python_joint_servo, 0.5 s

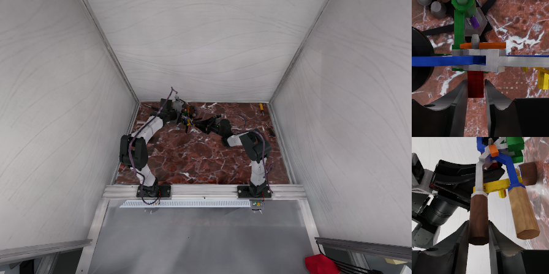R joints 30 114 54 58 -27 97, 388 46 177, 54 84 -3, -14 5 -99, 20. L joints -14 99 77 -23 12 14, 441 177 151, 62 -36 -69, -53 -85 -3, 16. Camera -178 4 964, 51 -1 -86, 0 -100 1
right.servo_j([0.517, 1.995, 0.940, 1.013, -0.478, 1.698])
right.gripper.move(0.020)
left.servo_j([-0.241, 1.737, 1.348, -0.399, 0.218, 0.250])
left.gripper.move(0.016)

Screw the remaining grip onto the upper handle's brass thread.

right.servo_j([0.521, 2.024, 0.934, 1.046, -0.477, 1.983])
right.gripper.move(0.000)
left.servo_j([-0.241, 1.737, 1.348, -0.397, 0.218, 0.248])
left.gripper.move(0.000)
